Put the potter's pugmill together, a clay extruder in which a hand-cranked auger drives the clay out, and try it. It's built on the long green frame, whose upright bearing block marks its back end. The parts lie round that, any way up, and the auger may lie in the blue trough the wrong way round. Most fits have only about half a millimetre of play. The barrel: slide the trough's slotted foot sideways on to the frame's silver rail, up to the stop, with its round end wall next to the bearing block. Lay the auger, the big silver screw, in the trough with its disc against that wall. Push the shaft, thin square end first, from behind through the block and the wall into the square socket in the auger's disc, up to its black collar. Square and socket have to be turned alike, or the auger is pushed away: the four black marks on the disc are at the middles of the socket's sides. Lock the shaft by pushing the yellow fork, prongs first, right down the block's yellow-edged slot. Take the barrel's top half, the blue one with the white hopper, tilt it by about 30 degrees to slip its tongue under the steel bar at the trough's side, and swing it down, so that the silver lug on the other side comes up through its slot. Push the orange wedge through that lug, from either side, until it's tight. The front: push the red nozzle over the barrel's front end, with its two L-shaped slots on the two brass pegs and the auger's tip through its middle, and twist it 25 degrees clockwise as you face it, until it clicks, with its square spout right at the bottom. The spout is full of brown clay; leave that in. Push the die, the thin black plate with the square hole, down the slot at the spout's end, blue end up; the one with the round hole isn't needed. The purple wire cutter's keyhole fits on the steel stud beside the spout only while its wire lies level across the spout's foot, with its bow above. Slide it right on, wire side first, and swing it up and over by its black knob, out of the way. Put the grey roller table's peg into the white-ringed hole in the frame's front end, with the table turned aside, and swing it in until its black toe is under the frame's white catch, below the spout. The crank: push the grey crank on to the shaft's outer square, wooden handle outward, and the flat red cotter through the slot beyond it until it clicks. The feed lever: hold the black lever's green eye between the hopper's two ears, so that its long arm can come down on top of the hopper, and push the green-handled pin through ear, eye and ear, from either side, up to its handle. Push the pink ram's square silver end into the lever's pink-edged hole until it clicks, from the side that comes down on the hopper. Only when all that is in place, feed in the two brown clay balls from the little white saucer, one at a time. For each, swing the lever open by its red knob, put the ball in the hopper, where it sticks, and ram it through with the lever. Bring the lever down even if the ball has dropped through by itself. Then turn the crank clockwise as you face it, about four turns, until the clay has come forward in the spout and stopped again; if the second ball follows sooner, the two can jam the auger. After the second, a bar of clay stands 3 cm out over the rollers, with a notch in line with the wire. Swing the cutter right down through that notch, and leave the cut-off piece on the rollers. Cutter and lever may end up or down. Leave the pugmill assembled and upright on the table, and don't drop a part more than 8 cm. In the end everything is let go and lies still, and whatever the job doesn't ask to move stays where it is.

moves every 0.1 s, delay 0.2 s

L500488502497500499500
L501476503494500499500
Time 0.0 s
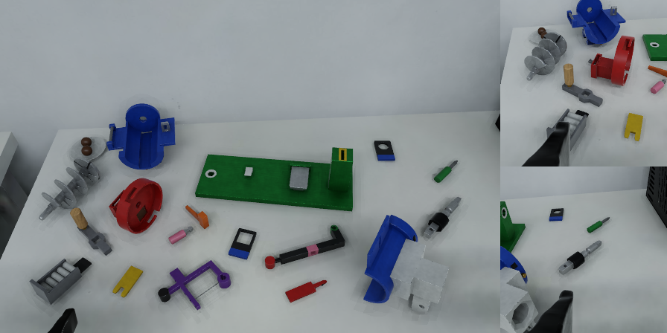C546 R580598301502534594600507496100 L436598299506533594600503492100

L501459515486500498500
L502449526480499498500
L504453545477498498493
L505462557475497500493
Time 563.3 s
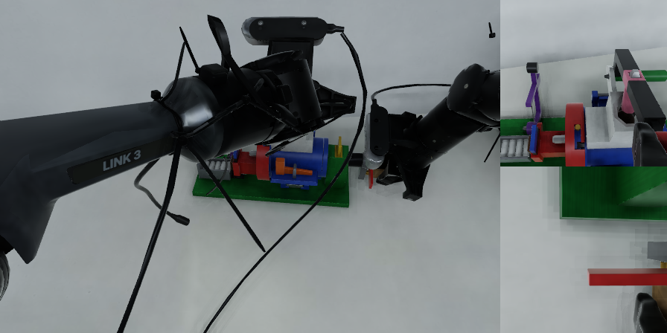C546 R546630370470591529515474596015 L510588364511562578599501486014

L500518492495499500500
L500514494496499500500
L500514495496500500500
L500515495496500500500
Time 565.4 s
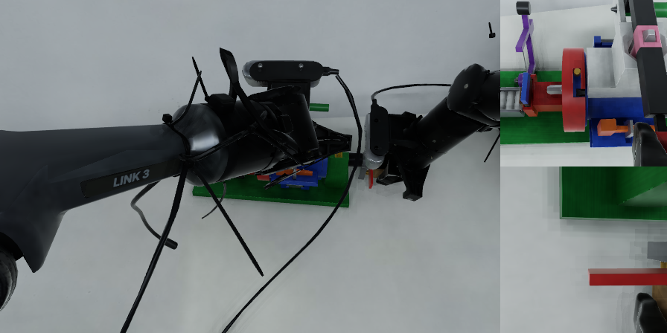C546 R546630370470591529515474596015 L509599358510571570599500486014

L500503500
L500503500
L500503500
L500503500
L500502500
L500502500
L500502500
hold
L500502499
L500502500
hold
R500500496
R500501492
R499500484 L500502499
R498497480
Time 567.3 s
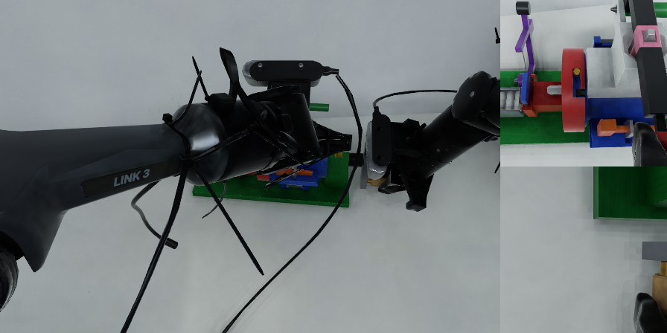C546 R546628364470591529514474596015 L509599358510571570599500486014

R500471496
R501469503
R502471513 L500502500
R503473520
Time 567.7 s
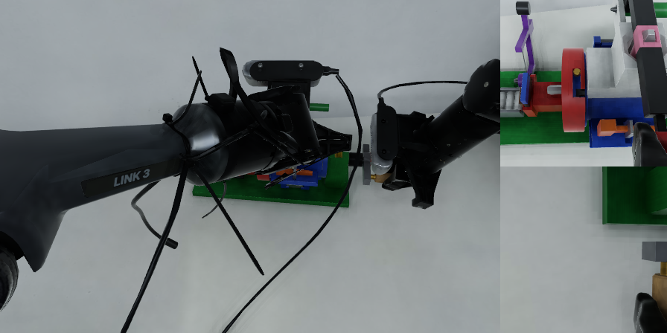C546 R545621360470591529515474596015 L509599358510571570599500486014

R504481525
R504489528
R504501527 L499502500
R503507527
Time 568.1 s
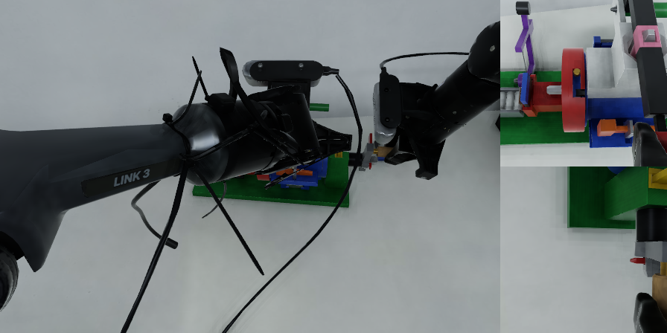C546 R546613367470591530514473595015 L509599358510571570599500486014

R503516523
R502522519 L500502500
R501526511
R500530505
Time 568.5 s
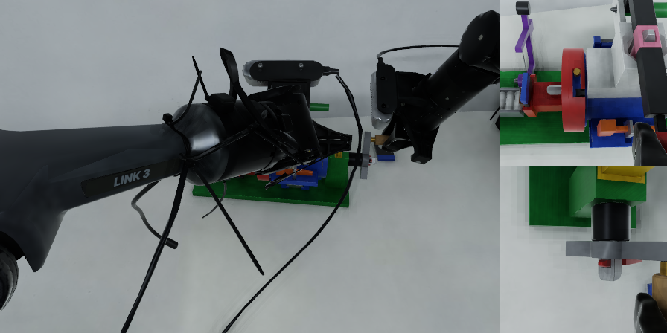C546 R547616375470591529514474596015 L509599358510571570599500486014

R499530496 L500502499
R498530488
R497525480
R496520475
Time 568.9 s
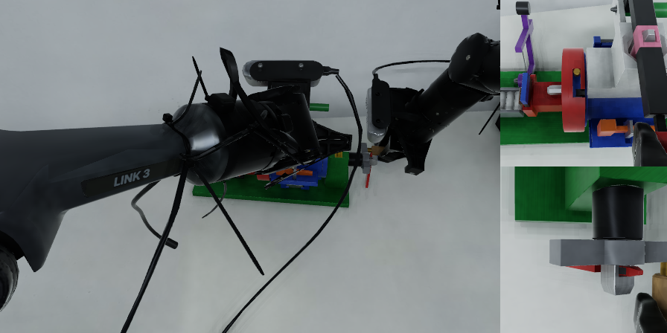C546 R547624376470591529514474595015 L509599358510571570599500486014

R496508473
R496501473 L499502500
R497493473 L499502500
R497486474
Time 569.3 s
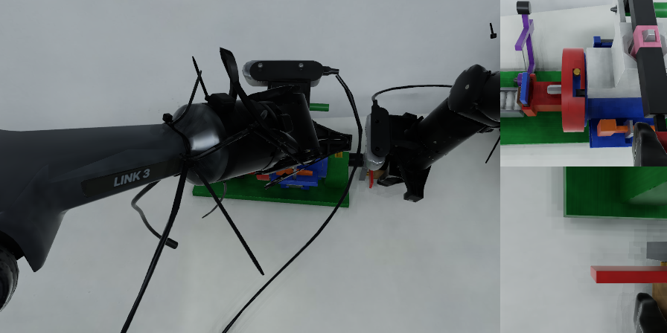C546 R546630368470591529515475596015 L509599358510571570599500486014

R497479480
R498474486
R500471494
R501468501
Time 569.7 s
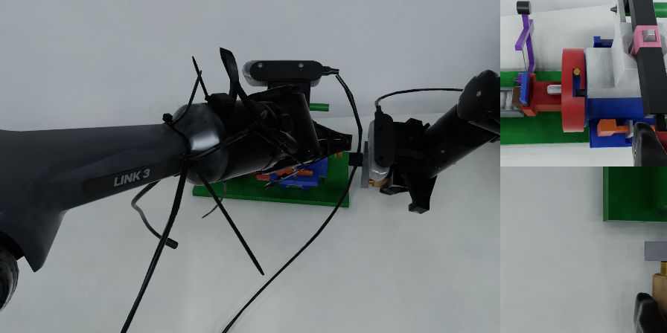C546 R545625361470591530514474595015 L509599358510571570599500486014

R502470511
R502471518
R503478525
R504486529
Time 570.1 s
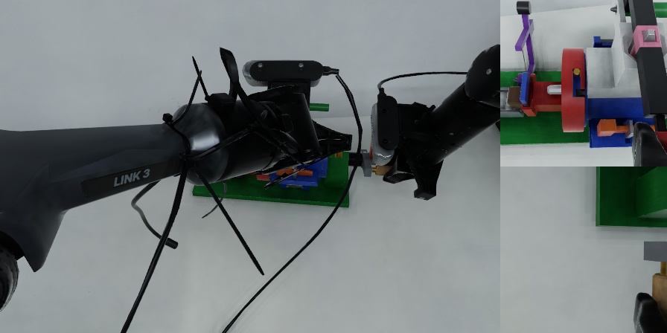C546 R545617362470591528514475596015 L509599358510571570599500486014

R504499528 L500502499
R503506528
R503514524
R502521520
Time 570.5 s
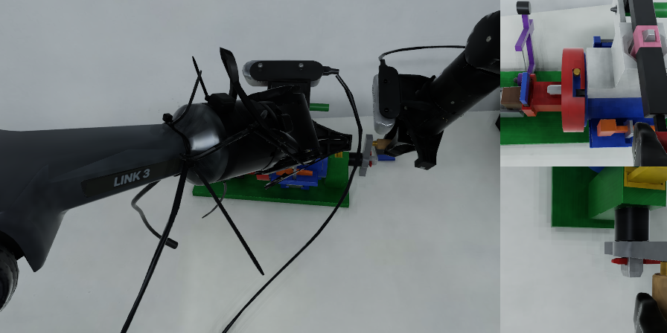C546 R547613371470591529513474595015 L509599358510571570599500486014

R501526512
R500529507
R499530498
R498531490
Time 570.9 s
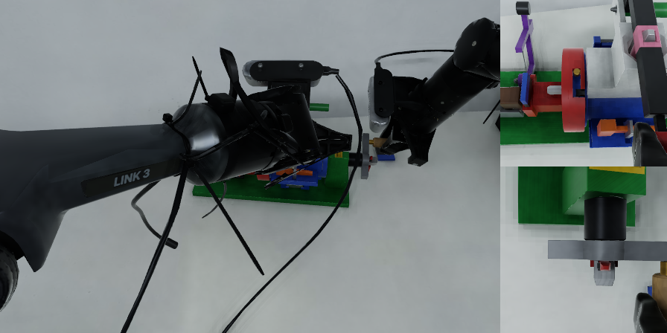C546 R547620377470591529514474596015 L509599358510571570599500486014

R498525485
R497519481 L499502500
R497510484
R498503490
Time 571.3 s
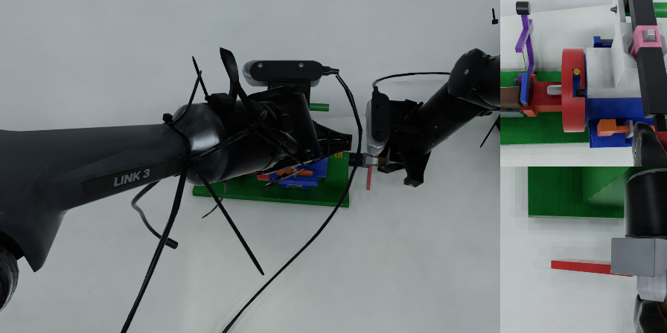C546 R547628373470591528514475596015 L509599358510571570599500486014

R499501495
R500500498
hold
hold
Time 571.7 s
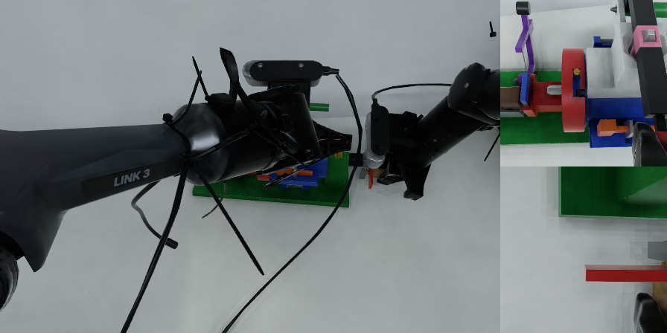C546 R547630370470591528514475596015 L509599358510571570599500486014

hold
hold
hold
hold
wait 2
